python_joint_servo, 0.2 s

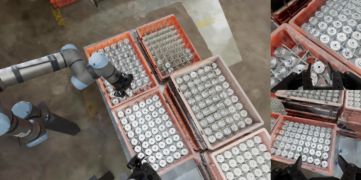R joints -71 -52 -111 -76 82 16, 375 -362 420, 52 2 -85, 0 -100 -2, 88. L joints -97 -95 -103 -55 67 54, 540 -5 238, 20 -43 -88, -91 -42 0, 42. Camera 370 -273 1265, 19 24 -95, 78 -63 0
right.servo_j([-1.246, -0.912, -1.939, -1.332, 1.423, 0.281])
right.gripper.move(0.088)
left.servo_j([-1.701, -1.664, -1.806, -0.966, 1.162, 0.949])
left.gripper.move(0.042)

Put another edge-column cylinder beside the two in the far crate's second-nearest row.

left.servo_j([-1.704, -1.677, -1.823, -0.938, 1.163, 0.944])
left.gripper.move(0.041)
